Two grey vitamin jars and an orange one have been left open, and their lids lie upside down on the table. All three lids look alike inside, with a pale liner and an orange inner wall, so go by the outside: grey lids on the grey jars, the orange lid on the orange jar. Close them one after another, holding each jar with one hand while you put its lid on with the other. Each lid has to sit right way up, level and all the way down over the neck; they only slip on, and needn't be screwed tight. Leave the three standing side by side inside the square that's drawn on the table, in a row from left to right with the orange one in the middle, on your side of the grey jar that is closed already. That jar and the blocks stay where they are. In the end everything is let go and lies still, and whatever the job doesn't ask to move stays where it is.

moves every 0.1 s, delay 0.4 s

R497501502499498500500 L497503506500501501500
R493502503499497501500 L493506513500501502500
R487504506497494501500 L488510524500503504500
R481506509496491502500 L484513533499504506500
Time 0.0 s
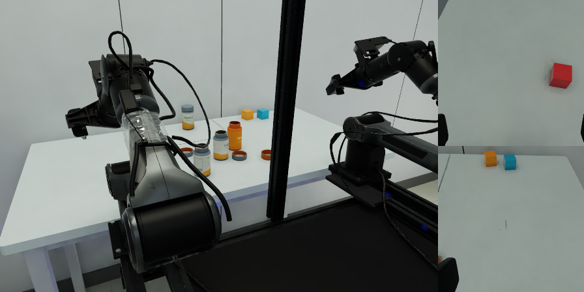C523 R592548474477551583594490532100 L441555405461565565585499552100

R480505509496491502500 L484512534500505507500
R477506510496491502500 L485513536500506508500
R475507511494491501500 L485514537500506508500
R475507511494491501500 L487514536500507508500
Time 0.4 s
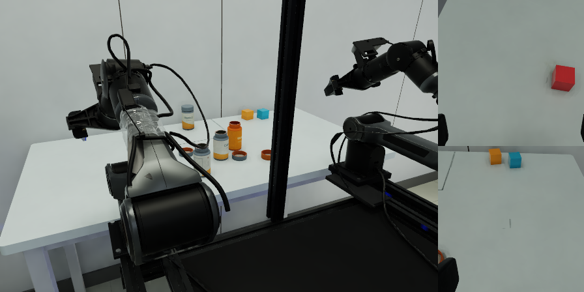C523 R590549475474552581593491536100 L438558410461565565586501551100

R473509512494490500500 L491514538501509508495
R470511514493490500500 L494515540501511508495
R473510513494491500500 L497513536501510506500
R472511514495491501495 L502513537502512505500
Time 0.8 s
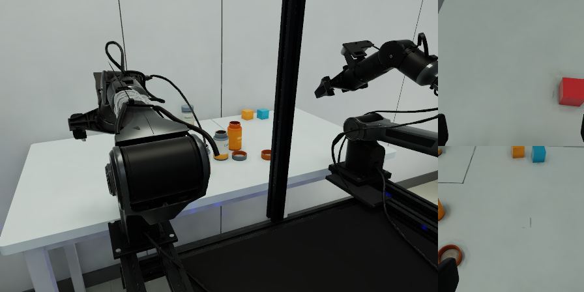C523 R583552478465557574589495545100 L433564420460564566588507547100

R470512515495492502495 L507515539502515504500
R472511515495493502500 L509514537501515503500
R471512515496493503500 L514513537501517502500
R470513516496493504500 L518514537501518501500
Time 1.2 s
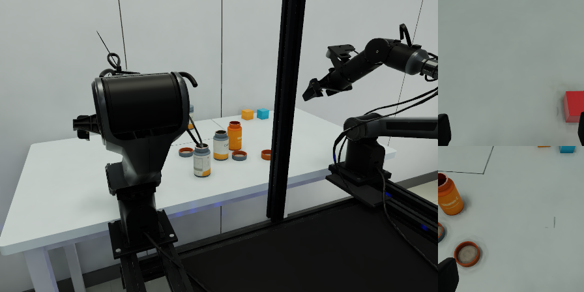C523 R575555482458563565584500554099 L431569432462562569592515537096

R473512514497494504500 L518511533502517501500
R471512513498495504500 L521509534502518499500
R468514513499496504500 L525510536501520498500
R473512511500496504500 L522506531502517497500
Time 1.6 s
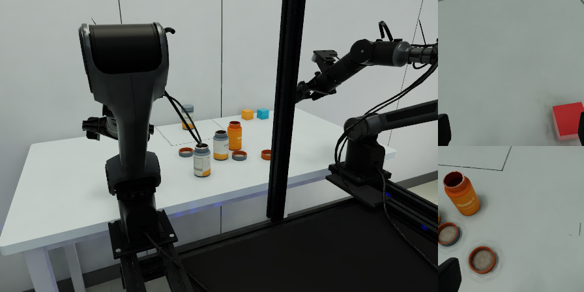C523 R565560487451567556579506561096 L433575443471562573596518522096

R471513508500497505495 L525507531502518497495
R467515506501496504495 L527509533501519496495
R473512504502497503500 L523507527501515496500
R472512501503497503500 L524507527501517496500
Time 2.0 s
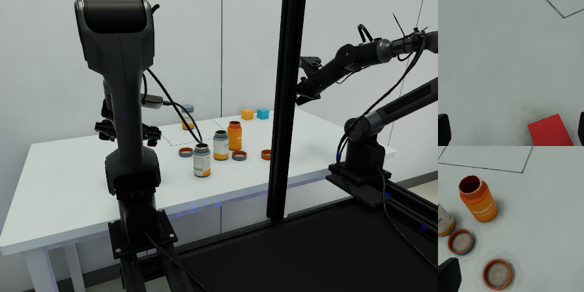C523 R556565490445567550574511566096 L439581453486564576598518503096

R468514496503497503500 L527509530500519496500
R475509497503498503500 L523506524501516496500
R475509494504499503500 L524507524501517496500
R471511490505498502500 L526510527500519495500
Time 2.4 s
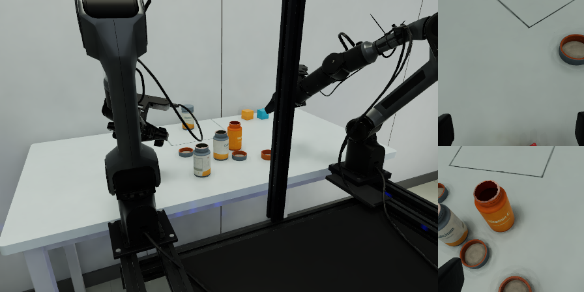C523 R546570491440565547571515569092 L446584462502564577598515485091

R478508492505498501500 L521507522500515496500
R477507491506499501500 L522508521500517496495
R473508486508498502500 L523510523500519496495
R478506488507498501500 L520508519501515496500
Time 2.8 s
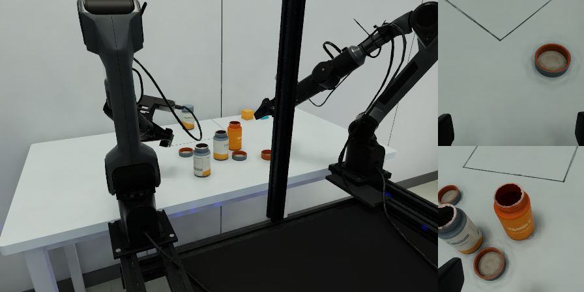C523 R536574489436562546567516572092 L452588470518564574594512467091

R476504488508499502494 L520509518501516496500
R475504487508500502494 L519510517501516495500
R474502488507501503500 L517510517500516496500
R477500492507502503500 L515509513500514496500
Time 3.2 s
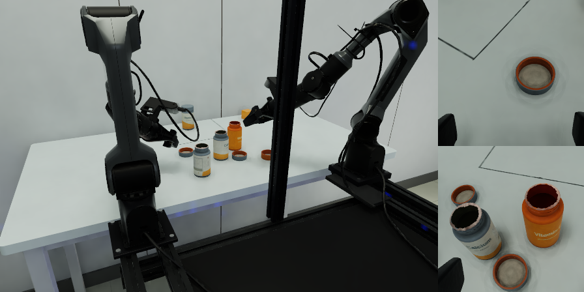C523 R527577484434559547564512576092 L458591477533564569586509450087

R480501494506502503500 L512508510500512496500
R483501495506502502500 L511507507500510495500
R485501495505502502500 L509505506500508496500
R487500496504502502500 L507504505500507496500
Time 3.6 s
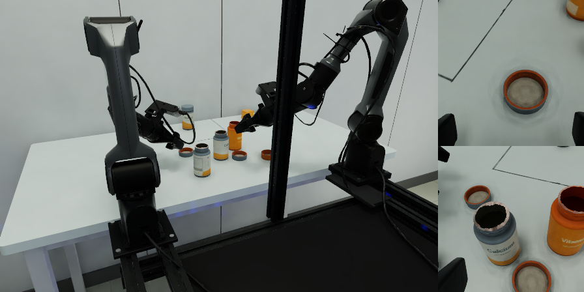C523 R520580479433555550563507577087 L462595483546563563577507437087

R490499498503502502500 L506503504500505497500
R491499499503502502500 L505503503500505497500
R491500499503502502500 L504503503499505497500
R490501498504502501500 L504503503499505496500
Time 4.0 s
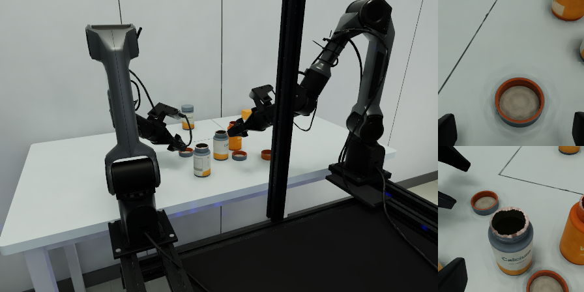C523 R515581477433551554564503577087 L465598485554561557570504429087

R491501499503502501500 L504503502499504497500
R494499500 L504502500500503497500
R497498501 L503500500
R498497501 L503499500
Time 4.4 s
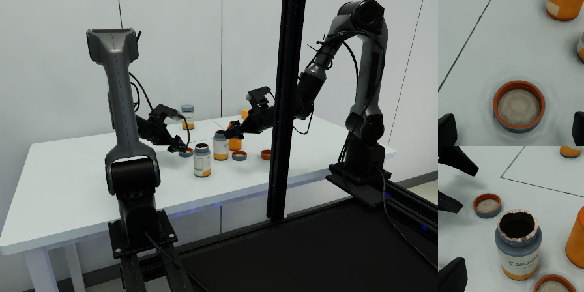C523 R513582476434549556565502576087 L466599487558560554566503425087

R498498501 L503499501
R497498500 L502499501
R498498500 L502499500
R498498500
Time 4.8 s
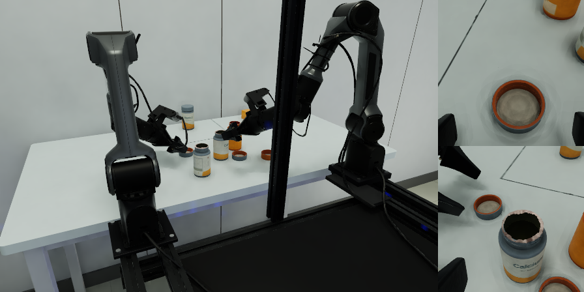C523 R512583475434549557566501575087 L466600487560560553565502424087

R500499501
R500500500
hold
hold
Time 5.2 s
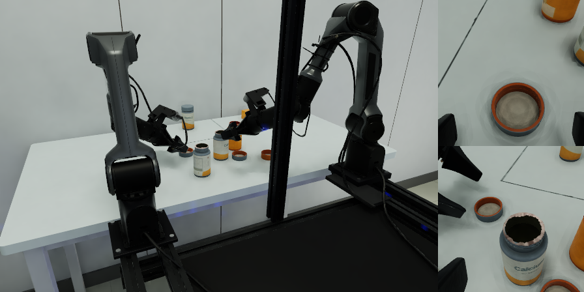C523 R511582475434548558566501575087 L467599487561559553564501423087

R499504502501500501500 L502501501
R498508503502500501500 L504502502501500498500
R495515506503500503494 L509505504502500497494
R492522507504500504494 L512506507504500495494
R489525510503500504493 L513508509504500496492
R487523511501499504495 L512508509504500496495
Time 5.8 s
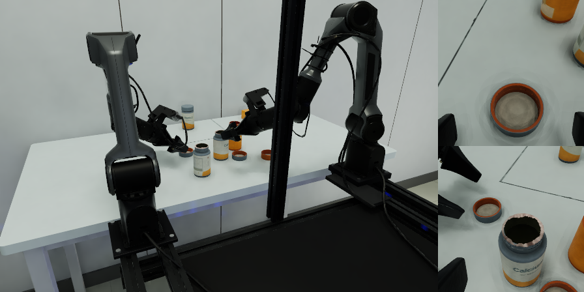C523 R511583476434547559566500575087 L467600487562559552564501423087

R487516509500499504500 L510507508503499498500
R487511508500499504495 L508506506
R489509508 L506506505
R491507508 L504506504
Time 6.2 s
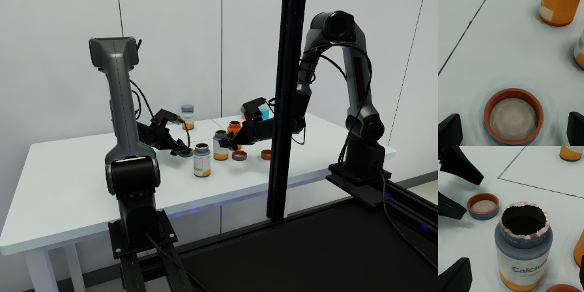C523 R508591478433543561567498575079 L470603488564555554564500423078

R492505507 L504505503
R493505506 L504504503
R495503505 L503502503
R495503506 L503502503501500499495
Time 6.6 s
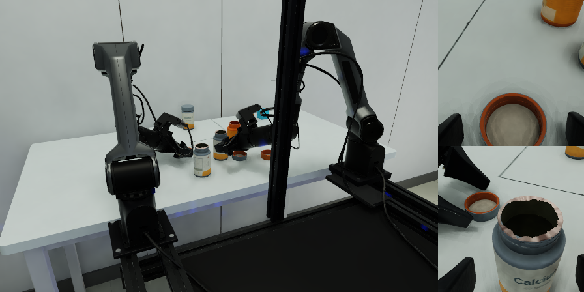C523 R505595481432541560566499575074 L472605490565553555564501423077

R495503506 L503503502501500499495
R494503506 L503503502
R496501504 L502501502
R498500503 L502500502
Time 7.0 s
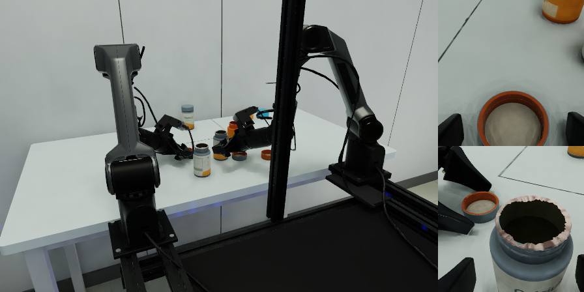C523 R503597482432541560566499575074 L472607490565553555564500424076

R499500501498500501494 L502499502501500500494
R500500501498500501494 L502499502501500500494
R500501501498500501488 L502498502501500500488
R500501501499500500488 L502499501500500500488
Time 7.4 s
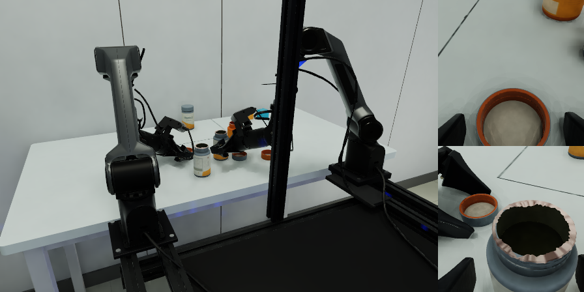C523 R501598484432541561566499575074 L473608490565552555564500423072

R500501501499500500488 L502499501500500500488
R500501500499500500488 L501499500500500500488
R500501500499500500488 L500499500500500500488
R500500500500500500488 L499500500500500500488
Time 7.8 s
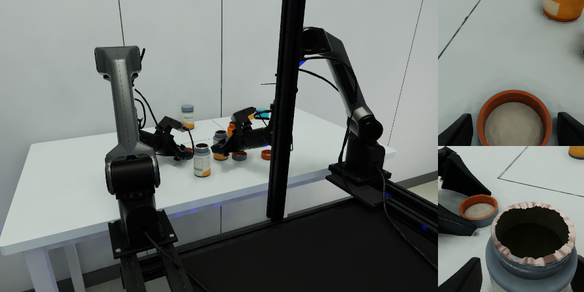C523 R501598484431540560566500575061 L473608491565552555564501423059

R500500500500500500494 L500500500500500500494
R500500499500500500494 L500500500500500500494
R500500499500500500494 L500500500500500500494
R500500500500500500504 L500500500500500500504
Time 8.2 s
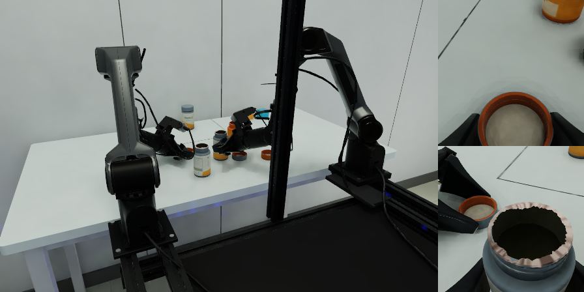C523 R501598484431541560566500575050 L473608491565552555564501423050

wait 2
R500497499 L499495500501500500500
R499494499 L498491500502500501500
R494484498499498503500 L495481500506501504500
R490474499498497506500 L492472499510503506500
R483462497498495511500 L488465498514504509500
R478456496497493514500 L486462497517506511500
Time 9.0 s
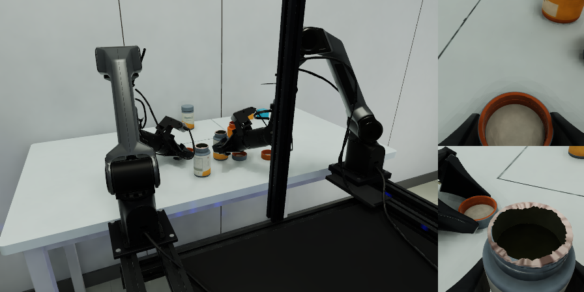C523 R501598484431541560566500575050 L473608491565552555564501423050

R476453495497492517500 L486459497519506511500
R476451494497491518500 L486458497520506511500
R479450494497491518500 L487457496520506511500
R480448493498490517500 L488456496520505512500
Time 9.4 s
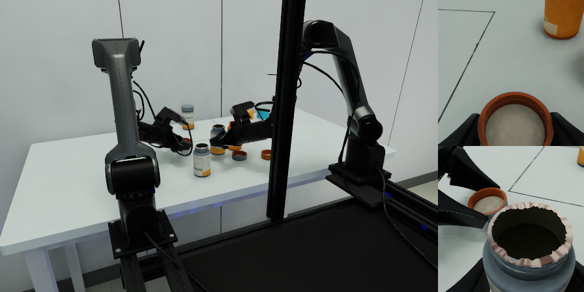C523 R498591483427539556563507578050 L471598492564549560561515422050

R483447493498490517500 L490456495520505512500
R484447493498489517500 L491456494520505512500
R487447492498489517500 L493457493520505512500
R489447491499488516500 L494457492519505512500
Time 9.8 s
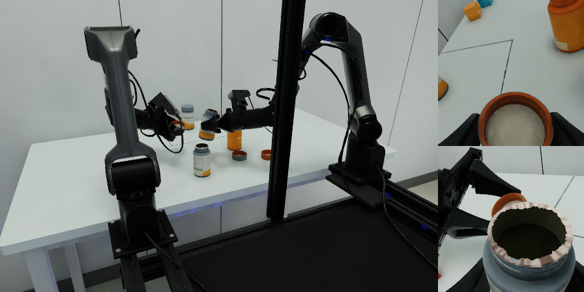C523 R491577481416527547553521582050 L466583493562542567553541425050

R492447489499487516500 L497457491519505512500
R494447488499486515500 L499458491519505512500
R496447486500486514500 L501458490520505512500
R498448484500485514500 L503458490520505512500
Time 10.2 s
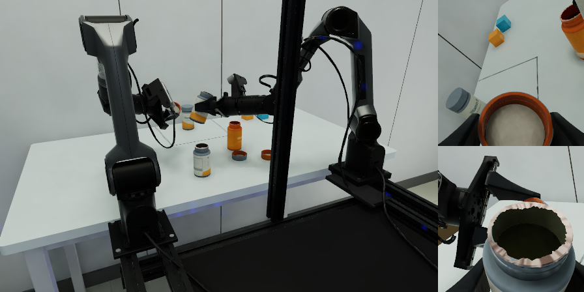C523 R486562479407513536538532587050 L464568492561533572541565436050

R502450482501484513500 L505459489520504513500
R504452480501483511500 L506460488520504513500
R507453477502483510500 L508461488520504512500
R509455476503482509500 L511462487520504512500
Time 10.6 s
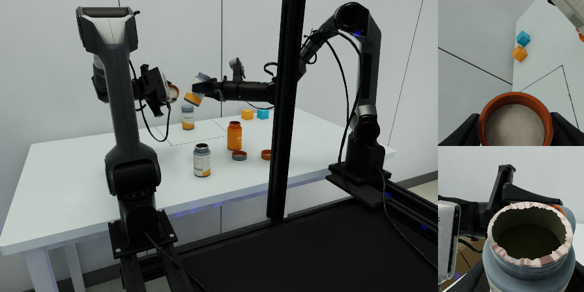C523 R483547475402499521519539590050 L464553490562524575528582450050

R512461474503482506500 L514464487520503512500
R514465473504481505500 L516465486520503512500
R517469471504481502500 L519468484520504511500
R518473471505481501500 L520470483519504511500
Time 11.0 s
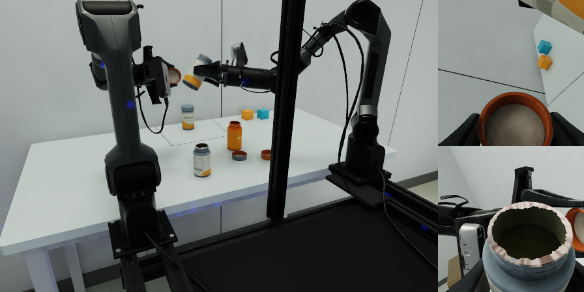C523 R484534469401490503499540592050 L467540486563516576512595470050

R520478470506482498500 L522472482519504511500
R521483470507483497500 L523473482520504511500
R523487471508484495500 L524475481520504511500
R523491472508485494500 L524477481520503511500
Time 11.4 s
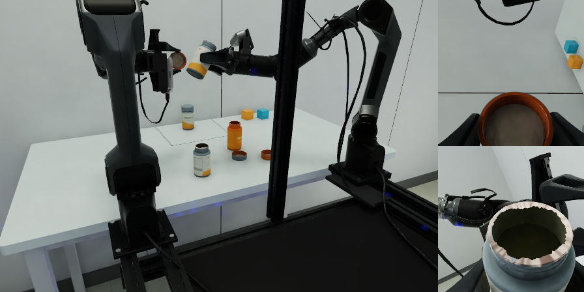C523 R488525461402488482479537591050 L472528482565507575497600494050

R522494475508487493500 L525478480520503511500
R521495479508489493500 L525479480520503511500
R516495485506493496500 L524481480520502511500
R511495491504496498500 L523483481519501511500
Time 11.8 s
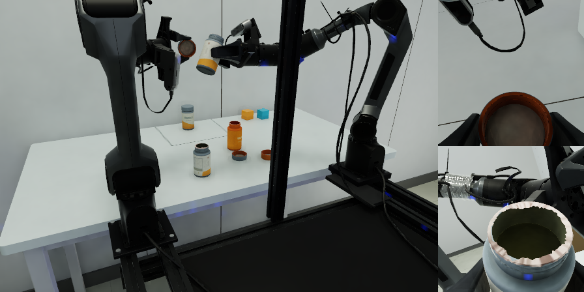C523 R494521452407496464465532588050 L480519475569499572483597518050

R505495495 L522485481519501511500
R503494498 L522487482519501511500
R501493499 L522488482519501510500
R501492499 L520489483518500510500
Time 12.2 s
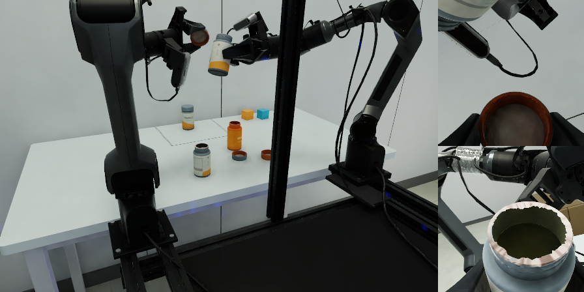C523 R500522446411507454458528586050 L490511468575491566473586543050

R501492499 L513493489513499507500
R501494499 L510495491510499506500
R501496499 L509497493509499505500
R500497500 L509497493508499505500
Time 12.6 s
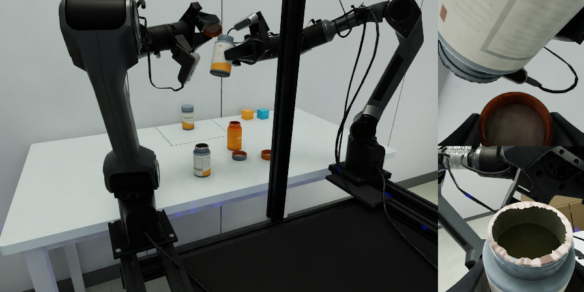C523 R501522445412509454457528586050 L499505460579485559466570563050

R500498500 L507498495507498504500
L503500498504498503500
L502502499503498502500
L502504499502498502500
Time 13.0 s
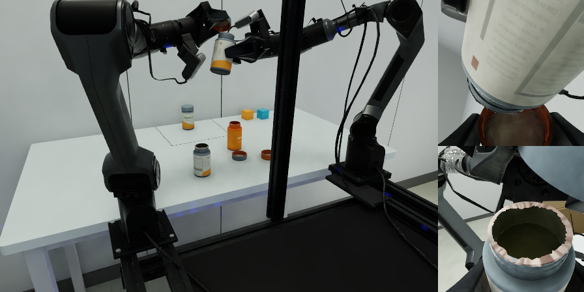C523 R501520445412508453457527586050 L504503456582483555463557573050

L503505498503498502500
L502504499502498502500
L500506500
L499507501
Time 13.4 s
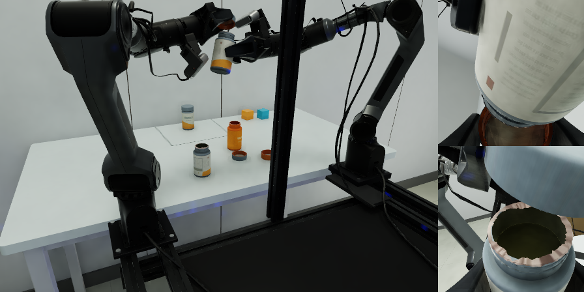C523 R501520445412508453456527586050 L506502453583482553462551577050

L498507502
L498504503
L498502503
L498502503
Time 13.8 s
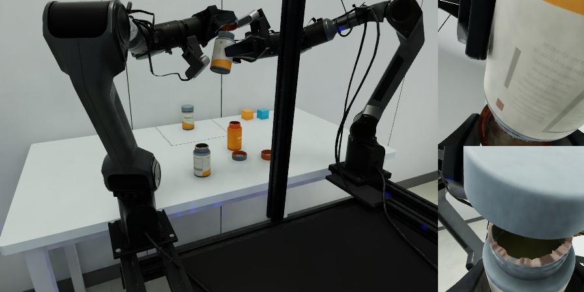C523 R501520445412507453457527586050 L507503452584482551461547579050

L497502503
L497502503
L498502502
L498502502
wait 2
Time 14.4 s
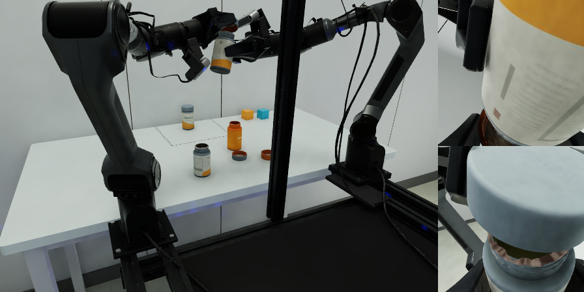C523 R501520445412507453457527586050 L507504452584482552461547579050

hold
hold
L500501500
L500503500
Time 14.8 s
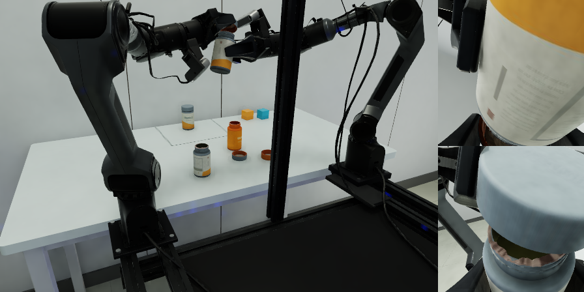C523 R501520445412507453457527586050 L507504452583483553460548578050

L500506500
L500508499501500500500
L501508497
L501507496
L502504494502501501500
L503502492503501501500
L503503493507500505500
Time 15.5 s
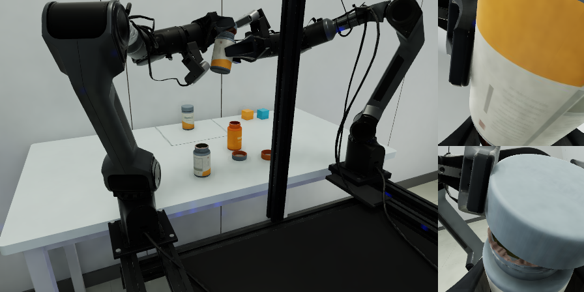C523 R501520445412507453457527586050 L506506453582483554459548578050

L503502494512499508500
L502502495515498510500
L502504495516498511500
L500505496512498508500
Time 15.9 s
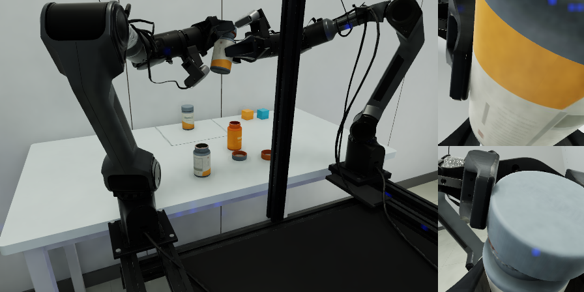C523 R501520445412508453457527586050 L506508451582483555458546578050

L499506496508499505500
L499505496504500502500
L499505497
L499505497
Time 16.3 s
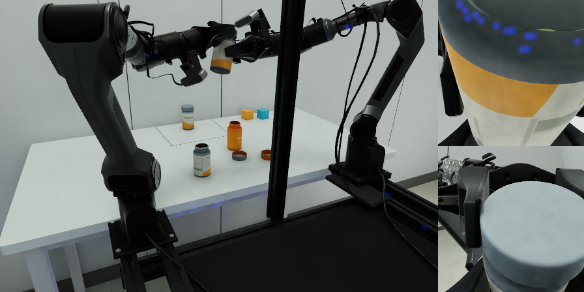C523 R501520445412508453457527586050 L507509450582483554451529583050

L499504498
L499503499
L500502499
L500502499
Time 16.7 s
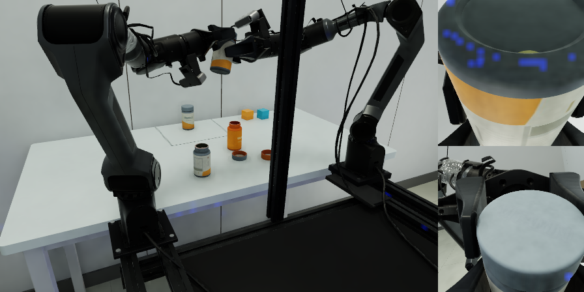C523 R501520445412508453457527586050 L506510449582482554450524583050

L500502499
hold
hold
hold
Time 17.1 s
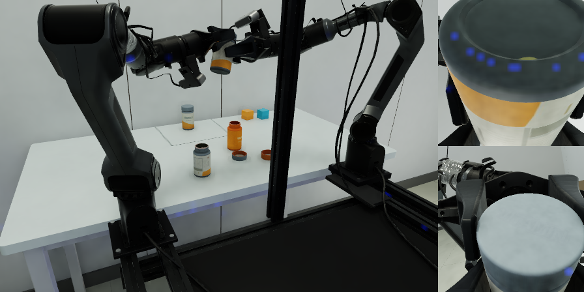C523 R501520445412508453457527586050 L506511449582482554451524584050

hold
L500502500500501500526
L500501500500501500526
L501500500500501500516
hold
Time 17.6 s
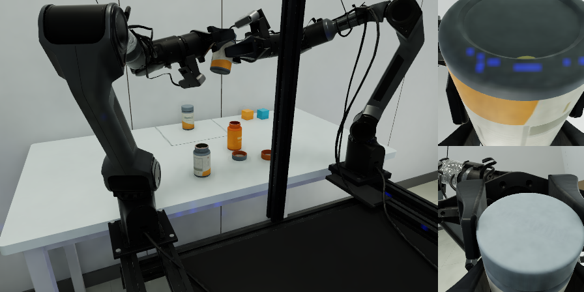C523 R501520445412508453457527586050 L506511449582482554451523584050

hold
hold
hold
R502502501 L498495499
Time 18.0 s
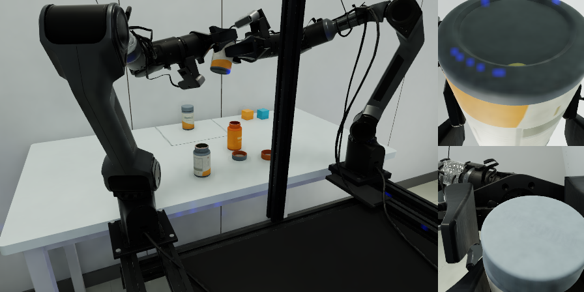C523 R501520445412508453456527586050 L506511449582482554450524584075

R504504502 L495493498
R506510505 L489490499497499498508
R508516508500501499500 L485489499493498496508
R503521518500504497500 L484491501488497492500
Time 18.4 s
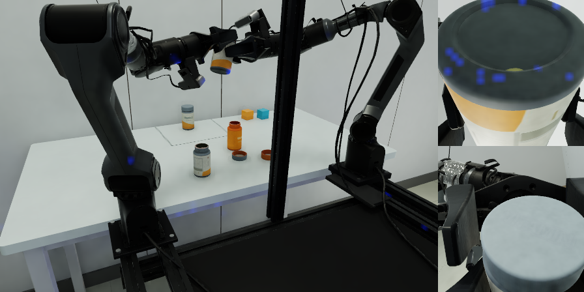C523 R501520445412507453456527586050 L506512449583483553451524584075

R497523527500507496500 L485494504485497489500
R491524534500508496500 L486498507483496488500
R487526537501509495500 L487501508482496487500
R489521529501507496500 L490501507487496490500
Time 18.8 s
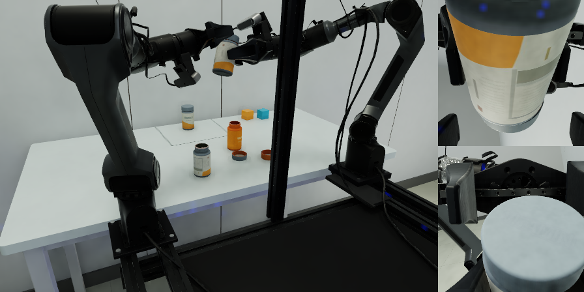C523 R503522447411507454457526587050 L502510450581483556450529582083

R489519531501507496500 L490504509486495491500
R488519536502508496500 L490507511484495490500
R490517531502507496500 L491506510486495491500
R490519533502507496500 L491509512485495490500
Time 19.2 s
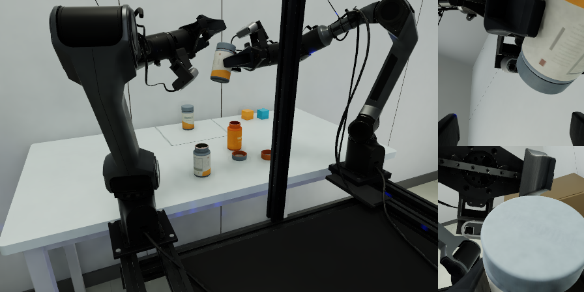C523 R501529456408511462465527590050 L498509452578484561453549573083

R489520536503507496500 L491512514483495489500
R491518531503506497500 L491511513485495490500
R492519532503507496500 L491513514484495489500
R491521535503507496500 L492515515482495488500
